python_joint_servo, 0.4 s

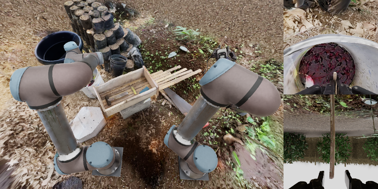R joints 51 -71 129 -236 -64 1, 616 -421 420, 98 -21 -1, 21 98 1, 42. L joints 101 -61 97 -116 -98 -130, 552 457 121, -12 -17 -98, -60 -77 21, 5. Camera -131 47 1064, 52 2 -85, 4 -100 0
right.servo_j([0.897, -1.245, 2.243, -4.121, -1.109, 0.009])
right.gripper.move(0.042)
left.servo_j([1.771, -1.072, 1.686, -2.032, -1.719, -2.265])
left.gripper.move(0.005)

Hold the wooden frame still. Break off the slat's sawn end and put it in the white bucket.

right.servo_j([0.888, -1.234, 2.236, -4.135, -1.094, 0.006])
left.servo_j([1.762, -1.022, 1.727, -2.126, -1.715, -2.276])
left.gripper.move(0.024)
